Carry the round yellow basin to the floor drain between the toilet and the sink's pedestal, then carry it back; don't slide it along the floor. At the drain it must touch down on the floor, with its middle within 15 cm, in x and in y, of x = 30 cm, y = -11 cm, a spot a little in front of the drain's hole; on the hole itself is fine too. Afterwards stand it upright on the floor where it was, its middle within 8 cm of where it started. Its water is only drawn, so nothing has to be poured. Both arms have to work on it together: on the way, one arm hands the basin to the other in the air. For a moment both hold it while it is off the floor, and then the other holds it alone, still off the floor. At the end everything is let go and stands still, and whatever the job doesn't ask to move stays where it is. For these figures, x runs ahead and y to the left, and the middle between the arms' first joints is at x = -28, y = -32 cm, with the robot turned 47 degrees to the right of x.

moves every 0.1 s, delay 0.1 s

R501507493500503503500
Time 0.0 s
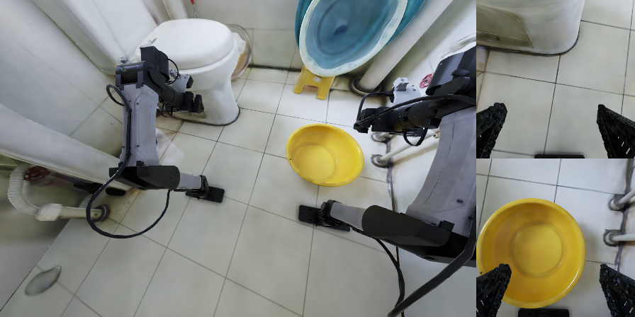C563 R595603324508589545598501480094 L438601361512587548598498480094

R502515486500505506500
R503525475500511512500
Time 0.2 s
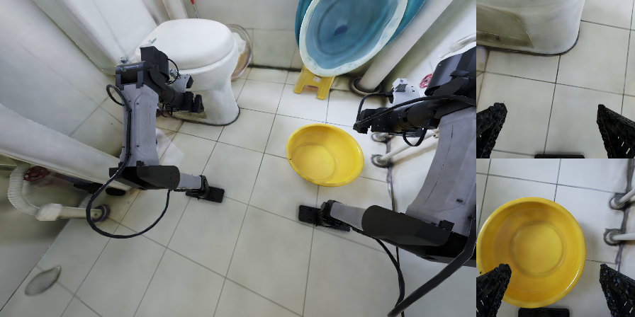C563 R596607323507590542597502478094 L438601361512587548598498480094

R502526469502515517500
R499525469503519522500
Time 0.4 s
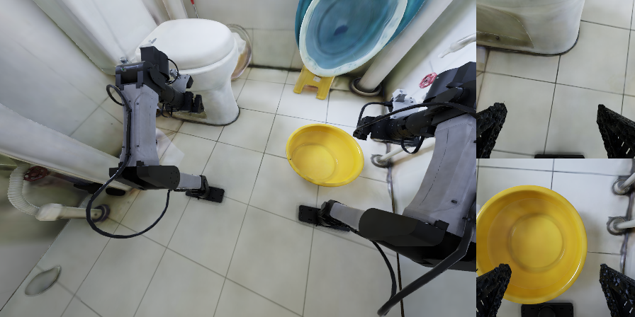C563 R598612316505592539595508469094 L438601361512587548598498480094

R497524472504520524500
R495524474504521526500
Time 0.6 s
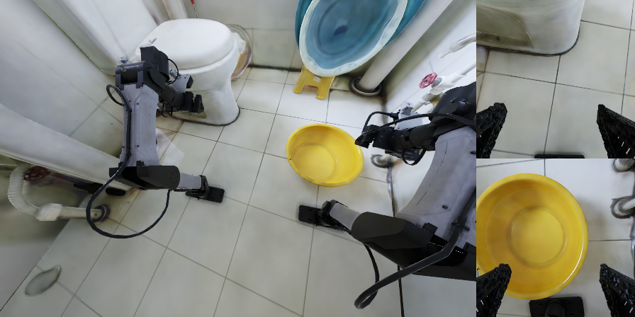C563 R599617311500592539589518457094 L438601361512587548598498480094

R492525474504521528500
R491525473504521528500
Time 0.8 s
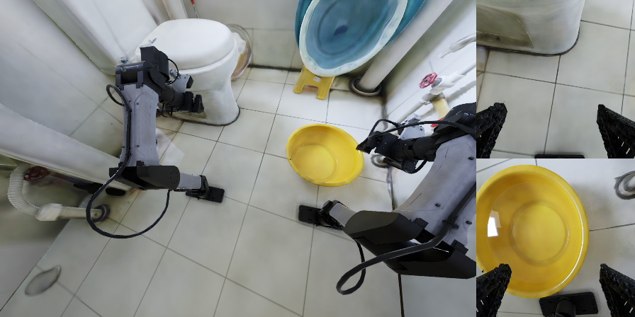C563 R601622306495592539580528446094 L438601361512587548598498480094

R488525472503520529500
R487526471503519528500
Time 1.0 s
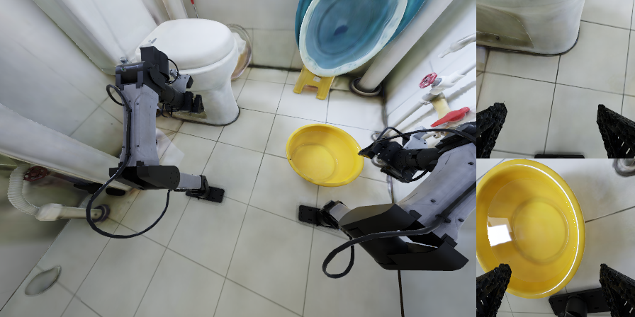C563 R602626303490591541571535438094 L438601361512587548598498480094

R485527470503517528500
R485525473504512524500
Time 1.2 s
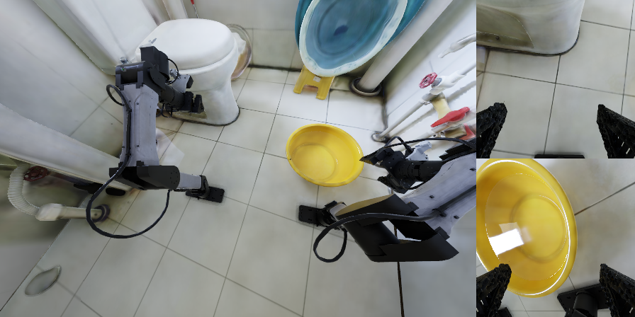C563 R603633296484589543554544428094 L438601361512587548598498480094

R485521477504509521500
R484510489504503515500
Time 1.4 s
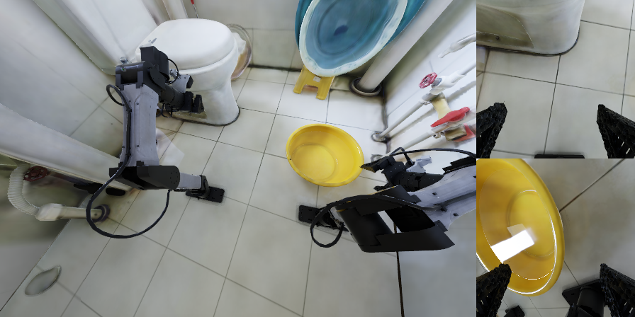C563 R603638291480587544544548424094 L438601361512587548598498480094

R483501497504499510500
R483495502505498508500
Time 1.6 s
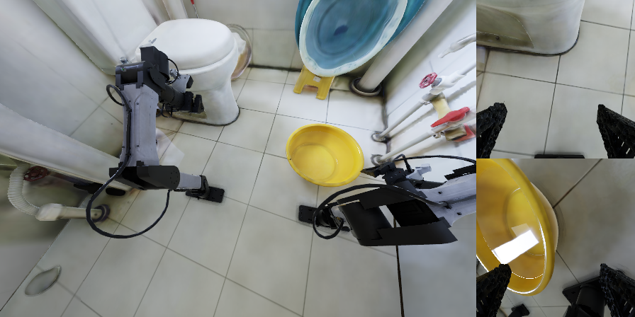C563 R603639290478587544542549424094 L438601361512587548598498480094

R483495503504499508500
R483495503504499509500
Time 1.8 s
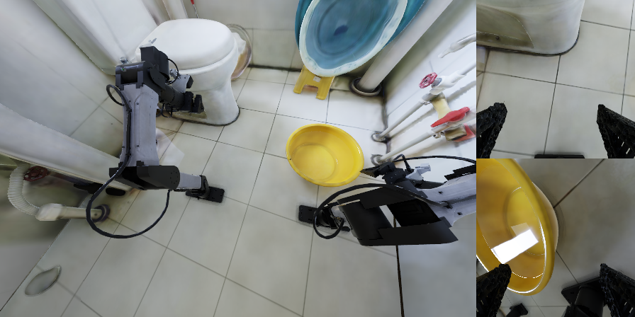C563 R603639290478587545543550425094 L438601361512587548598498480094

R483495502503500509500
R484496501503500508500
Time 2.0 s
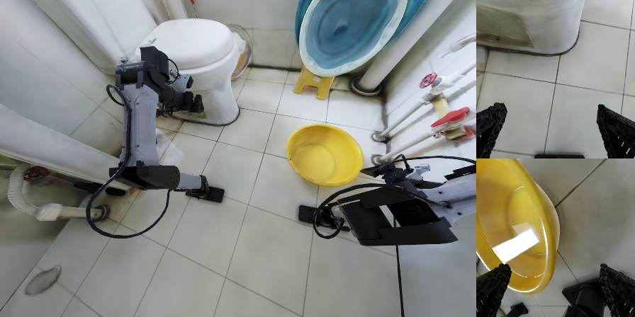C563 R602639290477586546543551425094 L438601361512587548598498480094

R488497500502500506500
R492498500501500504500
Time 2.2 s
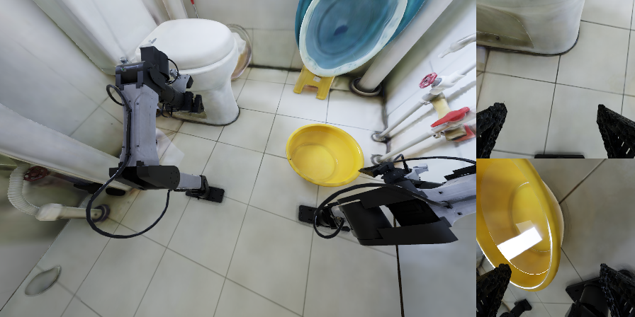C563 R600638290473584547540554426094 L438601361512587548598498480094

R496498500
R498499500
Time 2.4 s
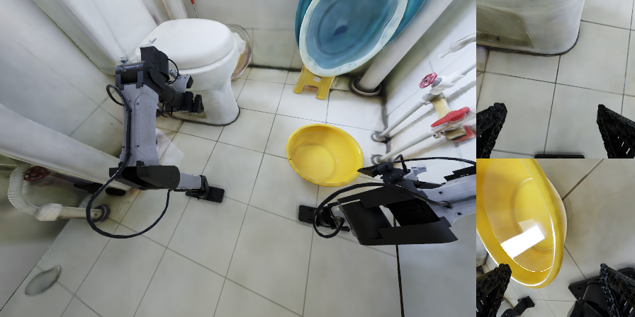C563 R599638290472583548539555427094 L438601361512587548598498480094

hold
hold
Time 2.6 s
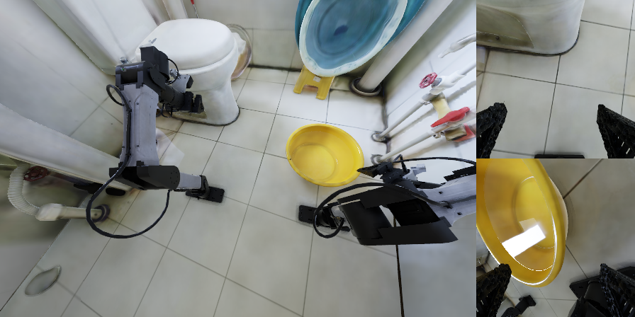C563 R598638290471583548539556427094 L438601361512587548598498480094

hold
R498508504
R496515508
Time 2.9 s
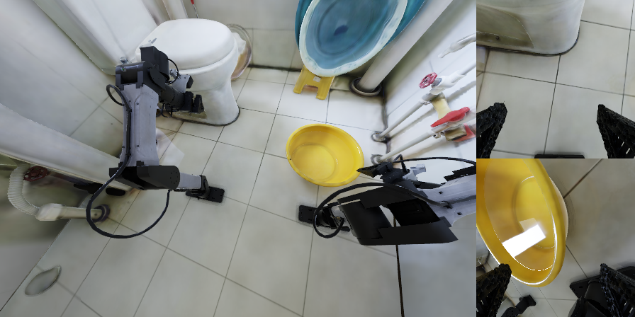C563 R598638290471583547539556427094 L438601361512587548598498480094

R493527515
R496533521500501496500
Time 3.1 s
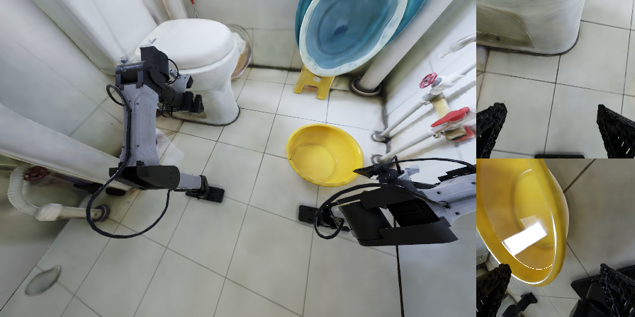C563 R595642291467582546538556426094 L438601361512587548598498480094

R499536524501503494500
R504535525502504493500
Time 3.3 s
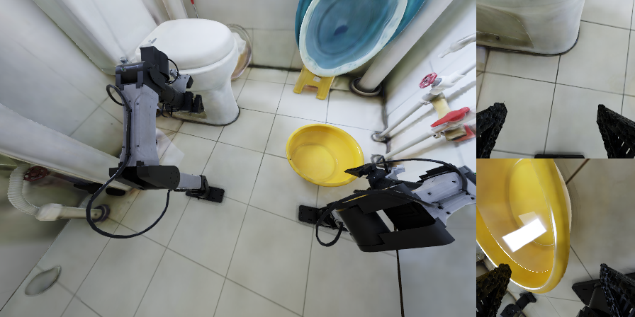C563 R591647293465582544538556426094 L438601361512587548598498480094

R508529524503505492500
R511523523503505492500
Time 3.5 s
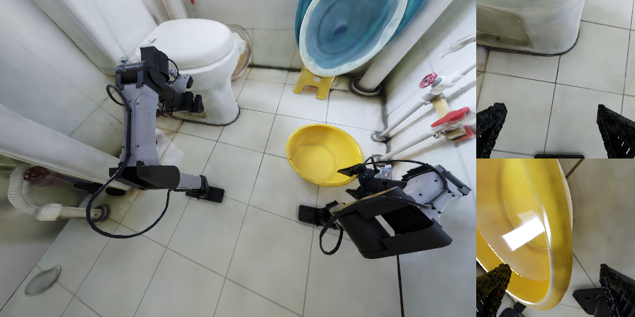C563 R588654296464583543538555426094 L438601361512587548598498480094

R515513518504505492500
R516505514504504492500
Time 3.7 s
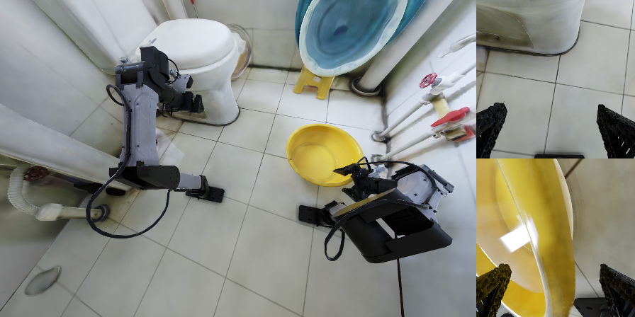C563 R588657298465583543538555425094 L438601361512587548598498480094

R515500511504504493500
R512499509503503494500
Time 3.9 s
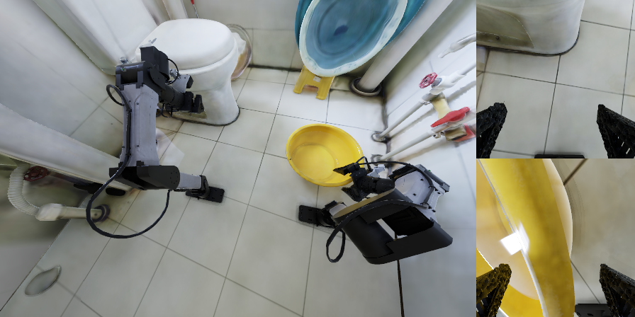C563 R589657298467583544537555425094 L438601361512587548598498480094

R510499508503502494500
R509499507503501494500
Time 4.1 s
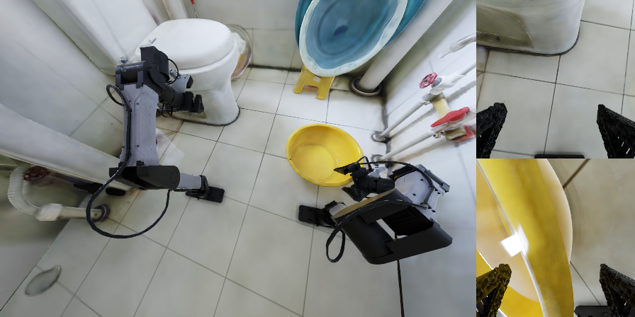C563 R590657299468583545537555425094 L438601361512587548598498480094

R508500506502501495500
R506500504501500497500
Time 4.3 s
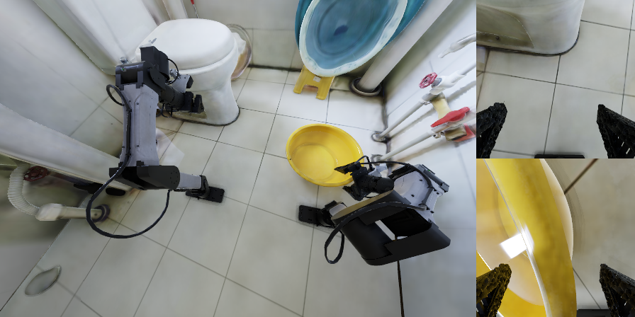C563 R591657300470584546538555425094 L438601361512587548598498480094

R503501502
hold
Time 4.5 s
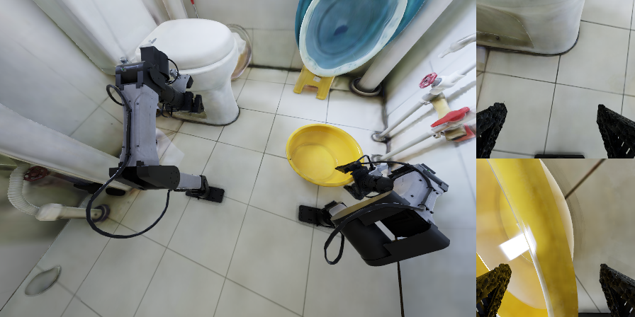C563 R592657300472584547539555426094 L438601361512587548598498480094

hold
hold
